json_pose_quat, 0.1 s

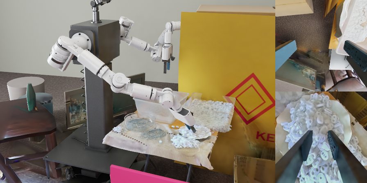R 634 -79 52, 38 42 -82, 77 -64 3, 28. L 339 429 246, -1 0 -100, 3 -100 0, 94. Camera 906 -1739 890, -32 88 -34, 94 34 0
{"right": {"position": [0.634, -0.079, 0.052], "rotation": [0.113, -0.862, -0.410, -0.276], "gripper": 0.028}, "left": {"position": [0.339, 0.429, 0.246], "rotation": [0.002, 1.000, 0.014, -0.004], "gripper": 0.094}}

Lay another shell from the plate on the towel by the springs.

{"right": {"gripper": 0.000}, "left": {"position": [0.338, 0.430, 0.246]}}
